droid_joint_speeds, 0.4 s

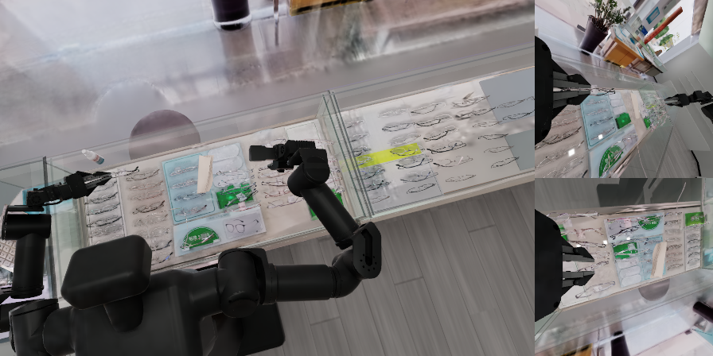R joints 40 -69 -37 -125 -4 31 74, 349 -402 111, 22 30 -93, 96 -22 15, 19. L joints -7 41 -9 -105 2 -3 -66, 446 170 101, 26 -83 -50, -90 -2 -44, 5. Camera 42 -313 1155, 24 -5 -97, -25 -97 -1

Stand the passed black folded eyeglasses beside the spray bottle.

[0.16, 0.18, -0.35, 0.80, 0.07, -0.82, 0.35, 0.77, -0.05, 0.10, 0.13, 0.60, 0.15, -0.57, -0.20, 1.00]
